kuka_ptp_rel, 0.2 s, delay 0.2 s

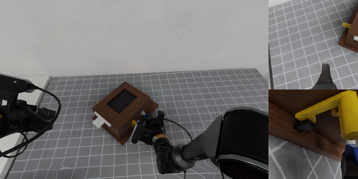R joints 62 126 -47 57 -59 -76, 333 -8 47, 89 17 -41, 45 -38 81, 10. L joints -1 48 -44 -2 51 15, 228 293 266, 65 -5 -76, -25 -96 -15, 45. Camera 11 38 597, 66 2 -75, 0 -100 -3

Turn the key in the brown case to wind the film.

R: PTP_REL {A1 -0.07, A2 -0.03, A3 -0.29, A4 0.08, A5 0.18, A6 -0.27}
R: GRIP(51.4)
L: GRIP(45.3)
